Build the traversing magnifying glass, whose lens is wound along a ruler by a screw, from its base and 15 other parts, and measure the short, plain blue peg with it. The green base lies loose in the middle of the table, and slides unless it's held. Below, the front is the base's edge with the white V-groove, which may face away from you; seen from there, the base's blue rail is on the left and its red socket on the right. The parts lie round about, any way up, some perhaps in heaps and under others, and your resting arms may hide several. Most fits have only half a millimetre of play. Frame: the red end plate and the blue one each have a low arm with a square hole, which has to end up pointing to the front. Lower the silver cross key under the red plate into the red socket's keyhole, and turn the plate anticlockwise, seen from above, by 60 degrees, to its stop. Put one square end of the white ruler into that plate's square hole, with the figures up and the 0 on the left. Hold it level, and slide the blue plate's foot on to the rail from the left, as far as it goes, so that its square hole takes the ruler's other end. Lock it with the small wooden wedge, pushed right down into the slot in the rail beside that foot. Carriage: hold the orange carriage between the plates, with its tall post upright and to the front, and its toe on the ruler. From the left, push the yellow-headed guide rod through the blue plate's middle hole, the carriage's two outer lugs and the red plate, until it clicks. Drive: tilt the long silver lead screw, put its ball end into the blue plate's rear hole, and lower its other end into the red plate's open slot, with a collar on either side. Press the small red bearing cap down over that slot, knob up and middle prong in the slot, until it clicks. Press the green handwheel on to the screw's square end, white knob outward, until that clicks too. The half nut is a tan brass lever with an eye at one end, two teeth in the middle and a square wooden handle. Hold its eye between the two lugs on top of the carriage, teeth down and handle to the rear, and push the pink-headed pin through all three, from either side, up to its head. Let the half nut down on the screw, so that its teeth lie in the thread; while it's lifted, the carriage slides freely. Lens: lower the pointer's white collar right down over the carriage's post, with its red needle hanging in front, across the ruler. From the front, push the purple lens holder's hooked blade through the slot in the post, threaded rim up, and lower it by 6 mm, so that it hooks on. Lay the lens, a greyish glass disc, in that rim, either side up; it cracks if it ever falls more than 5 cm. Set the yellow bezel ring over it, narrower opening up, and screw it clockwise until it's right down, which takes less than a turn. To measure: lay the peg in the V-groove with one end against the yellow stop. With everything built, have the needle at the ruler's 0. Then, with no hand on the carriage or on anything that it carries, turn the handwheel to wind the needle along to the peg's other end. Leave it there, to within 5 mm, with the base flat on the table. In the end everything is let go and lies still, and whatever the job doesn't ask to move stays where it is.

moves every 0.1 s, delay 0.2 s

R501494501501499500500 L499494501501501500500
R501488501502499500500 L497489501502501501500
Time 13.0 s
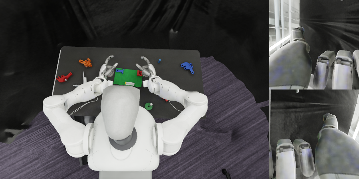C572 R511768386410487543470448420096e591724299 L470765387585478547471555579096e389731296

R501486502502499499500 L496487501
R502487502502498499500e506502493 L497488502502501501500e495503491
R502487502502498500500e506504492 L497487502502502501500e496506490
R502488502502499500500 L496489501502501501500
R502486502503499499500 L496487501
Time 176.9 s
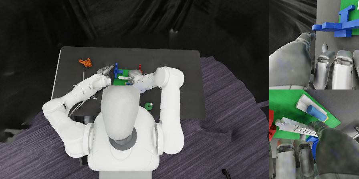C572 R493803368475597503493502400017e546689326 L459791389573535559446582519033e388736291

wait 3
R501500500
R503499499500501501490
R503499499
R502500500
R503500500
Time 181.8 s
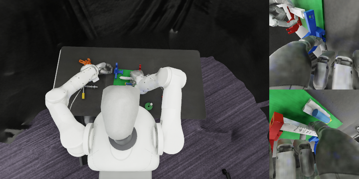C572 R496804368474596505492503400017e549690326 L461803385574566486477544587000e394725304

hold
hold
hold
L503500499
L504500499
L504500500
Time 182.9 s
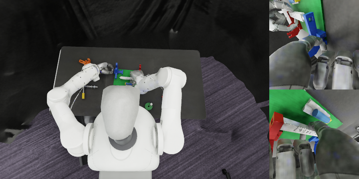C572 R496804368474596505492503400017e549690326 L463803384572568483481542589000e396725305

L503500500
L504500500
L504500500
L504500500
L503501500
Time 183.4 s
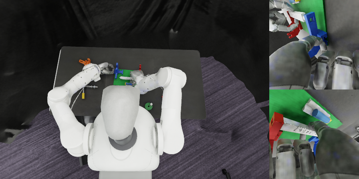C572 R496804368474596505492503400017e549690326 L465804384572568483481542589000e396726306

L504501500
L503500499
hold
hold
hold
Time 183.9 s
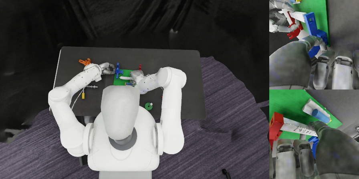C572 R496804368474596505492503400017e549690326 L467804384572568483481542589000e397726306

hold
L502500501
L503500501
L504500500
L503501500
L504501500500501500500
L504500500
L504500500
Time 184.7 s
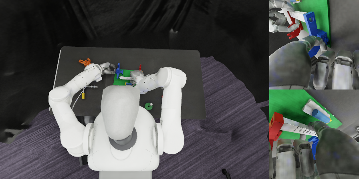C572 R496804368474596505492503400017e549690326 L468804385572568483481542589000e397726306

L503500500
L502500500
hold
hold
hold
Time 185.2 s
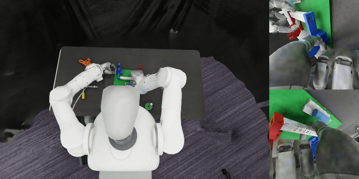C572 R496804368474596505492503400017e549690326 L469804385572568483481542589000e398726307

hold
L501500499
L502500499
L503500500
L503500500
L503500499
L502500499
L502499499
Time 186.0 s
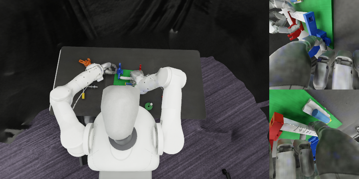C572 R496804368474596505492503400017e549690326 L470804384571568483481542589000e399726307

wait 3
L502500499
L503500499
L504500499500501500500
L504500499
L503500499
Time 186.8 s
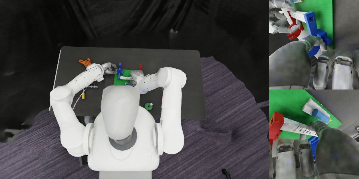C572 R496804368474596505492503400017e549690326 L471804384571568483481542589000e399726307

L502500499
hold
hold
R500500500501500499520
R500500500501500499520
R500500500500500500515
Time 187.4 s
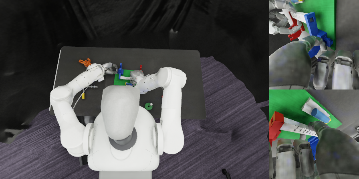C572 R496804368474597505492503400017e549690326 L472803384571568482482542589000e399726307

hold
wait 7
L501500500
L502500500499500501500
L503500500
L504500500
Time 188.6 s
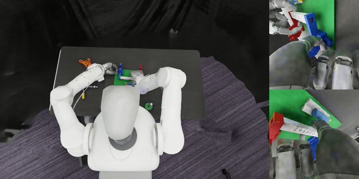C572 R496804368475597505492503400032e548690326 L472804384571568482482542589000e399726307

L503500500
hold
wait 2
R501494500
R502488500
R503486500
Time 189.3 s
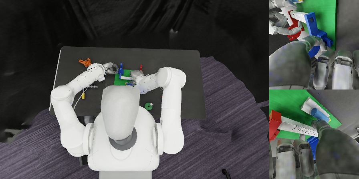C572 R496803368475597505493504400032e549689326 L473804384571568482481543589000e400726308

R503486499
R502488500
R506493498499497499500
R511496496497494497500
R513497495497493496500
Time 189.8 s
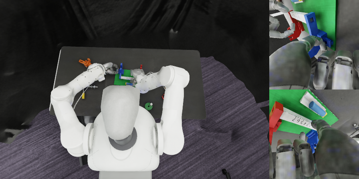C572 R498797367475597505494503400032e551683324 L473804384571568482481543589000e400726308

R513497495498493497500
R509498497498495498500
R509498497498495497500
R511497495497493497500
R513497495497493497500
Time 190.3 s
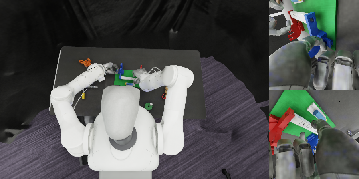C572 R504795365480598498505499400032e554679323 L473804384571568482481543589000e400726308

R513497495498493497500
R509497496498495497500
R509497496498495497500
R511497495497493497500
R513497495497493497500
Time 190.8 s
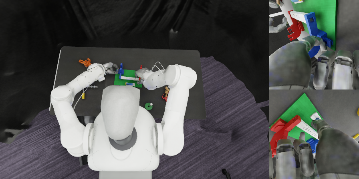C572 R510794362486599491516493402032e555675322 L473804384571568482481543589000e400726308

R513497496498493497500
R509498497498495497500
R509498496498495497500 L494500500
R511497495497493497500 L488500500
R512497495497493497500 L485500502
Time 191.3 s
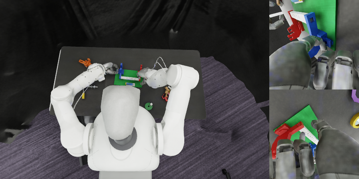C572 R516792359493599485527488405032e556671320 L473804384571568482482543589000e400726308

R513497496498493497500 L485500502
R509498496498495498500 L489500502
R508498497498496498500 L490496501501498499500
R509498497498495497500 L489491499502496497500
R509498496498495497500 L487490499503495497500
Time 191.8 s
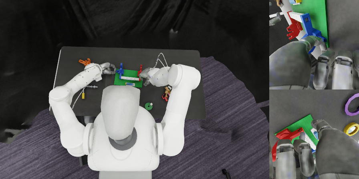C572 R521791357500598480537482409032e557669319 L467804384571568482482543588000e397726306

R509498496498495498500 L487491499503495497500
R509498496498495498500 L487491499503495497500
R509498497498495497500 L487492499503495497500
R509499496498495497500 L487492499502495497500
R509499496498495498500 L487491499502495497500
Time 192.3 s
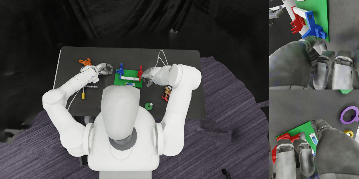C572 R526790354506597477544476414032e557667318 L462799383576564490477540589000e390724301

R509499496498495498500 L487491499503495496500
R509500497498495497500 L487491499503495496500
R510500496498494497500 L488491499502495497500
R509499496498494497500 L488491499502496497500
R509500497498495498500 L487491499503496497500
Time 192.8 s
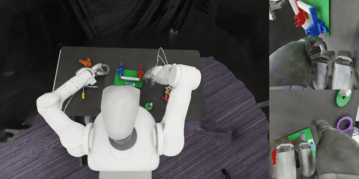C572 R531789352513596474551471419032e556666318 L456794382581559499473539588000e384723296

R509501496498495498500 L487491499503495497500
R509501496498495497500 L487491499502495497500
R509501496498495497500 L488491499502495497500
R509501496498495497500 L488491499503495497500
R509501496498495498500 L488492499503495497500
